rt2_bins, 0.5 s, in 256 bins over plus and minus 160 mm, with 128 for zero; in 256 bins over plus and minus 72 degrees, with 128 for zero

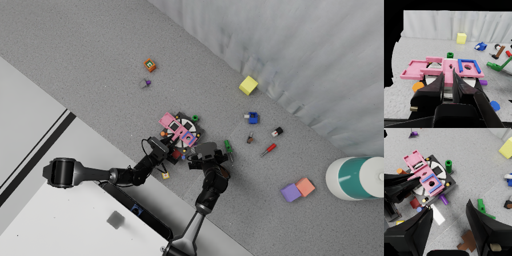R 420 -129 122, 36 45 -82, 78 -62 0, 61. L 392 -2 76, 95 -5 -32, -5 -100 0, 14. Camera 274 -165 1503, 13 9 -99, 61 -79 1

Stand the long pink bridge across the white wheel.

0 128 128 128 128 128 128 98 127 127 124 128 128 128 255
